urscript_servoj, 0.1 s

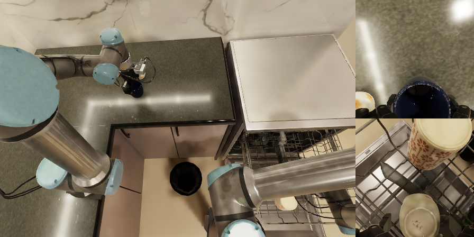R joints 17 -30 111 -161 -90 -38, 336 -670 577, -7 17 -98, 43 90 12, 88. L joints -86 -99 -126 -45 90 -81, 465 279 912, 0 0 -100, -100 -8 0, 76. Camera 33 -155 1662, 40 21 -89, 33 -94 -7
servoj([0.2933, -0.5220, 1.9401, -2.8062, -1.5653, -0.6634]) # right
rq_move(0) # right
servoj([-1.5035, -1.7224, -2.1929, -0.7930, 1.5679, -1.4142]) # left
rq_move(33) # left

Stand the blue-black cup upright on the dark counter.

servoj([0.2951, -0.5095, 1.9355, -2.8168, -1.5654, -0.6645]) # right
rq_move(150) # left
